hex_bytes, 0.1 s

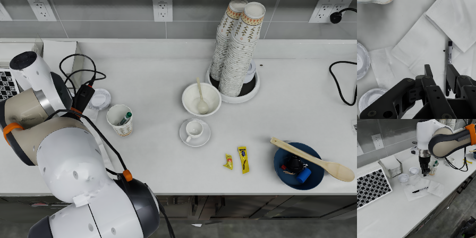R -355 942 457, 6 100 -3, -33 -1 -94, 25. Camera 1075, 1 89 46, 100 -1 0

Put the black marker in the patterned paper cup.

7E482383C8047AD7FFB41
